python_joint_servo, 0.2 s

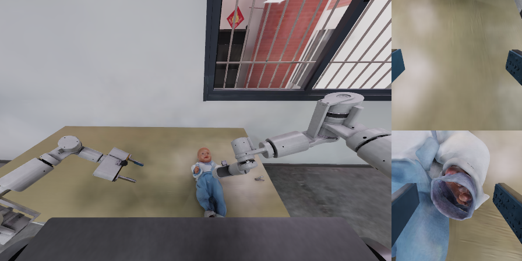R joints -2 87 -17 -98 59 72 92, 404 -153 119, 42 9 -90, 21 -98 0, 69. L joints -111 -44 117 -95 -97 77 74, 397 346 142, -3 -76 -65, -100 4 0, 94. Torso joints 227. Base. Camera 56 -1 739, 77 1 -64, 0 -100 -1
right.servo_j([-0.034, 1.519, -0.303, -1.708, 1.028, 1.258, 1.602])
right.gripper.move(0.069)
left.servo_j([-1.946, -0.770, 2.049, -1.652, -1.690, 1.352, 1.285])
left.gripper.move(0.094)
torso.move(0.227)
base.move(0.000, 0.000, 0.000)

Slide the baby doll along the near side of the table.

right.servo_j([-0.040, 1.522, -0.305, -1.699, 1.024, 1.254, 1.599])
right.gripper.move(0.070)
